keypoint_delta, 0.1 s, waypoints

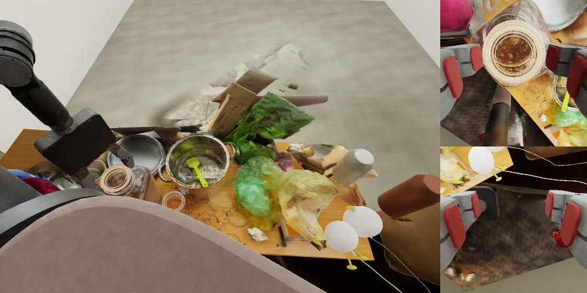R 542 496 -1, 0 100 -3, 88 -2 -48, 106. L -344 637 298, 0 100 0, 62 0 78, 93. Base. Head 29 56. Camera 914, 1 83 55, 100 -1 0

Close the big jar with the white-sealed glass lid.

R501500500500500500499500499 L501500500503500504495499496 B500500500 E500500
